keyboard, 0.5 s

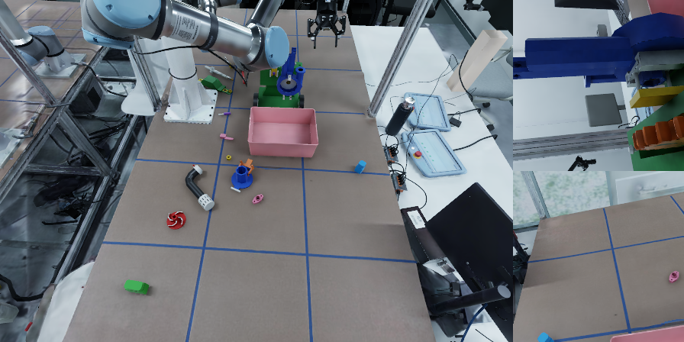R 265 559 976, -1 67 -74, -97 16 16, 75. L 101 723 1235, 88 15 -44, -11 99 13, 44. Camera 1012, 0 82 57, 100 0 0

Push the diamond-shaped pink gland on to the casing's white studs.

R> a6 r39 s126 i5 e1 l7 x1
